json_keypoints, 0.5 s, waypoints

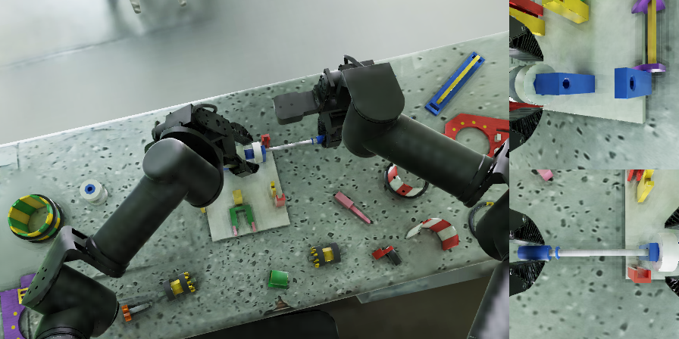R 507 -233 61, -1 3 -100, 100 4 -1, 18. L 499 -62 54, 3 -50 -87, 100 5 1, 55. Camera 148 -13 1018, 31 -5 -95, -17 -99 0
{"right": {"points": [508.0, -236.2, 180.8, 488.1, -234.0, 61.0, 526.2, -232.3, 60.7]}, "left": {"points": [495.0, -2.1, 158.4, 536.6, -59.8, 54.7, 461.5, -63.4, 53.8]}}

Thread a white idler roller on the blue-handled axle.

{"right": {"points": [508.2, -227.7, 181.8, 497.3, -224.9, 62.0, 517.3, -223.9, 61.8]}, "left": {"points": [495.2, -2.2, 158.4, 537.1, -59.7, 54.6, 461.1, -63.3, 53.8]}}
